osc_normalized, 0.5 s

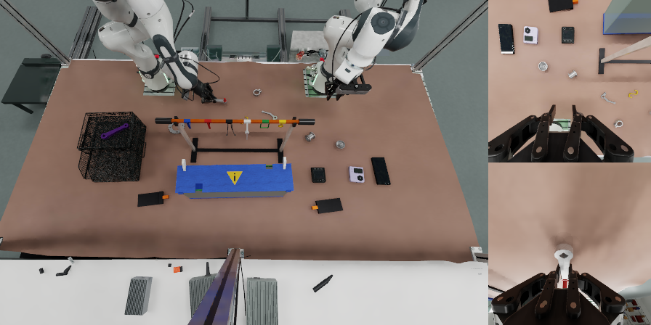R 133 -158 29, 1 58 -82, -100 7 4, 20. L 291 437 279, 1 1 -100, -1 -100 -1, 40. Camera 868 27 1050, -31 0 -95, -1 100 0

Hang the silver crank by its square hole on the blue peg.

[0.004, -0.001, -0.002, -0.007, -0.010, -0.003, 1.00, 0.000, 0.000, 0.000, 0.000, 0.000, 0.000, 0.08]
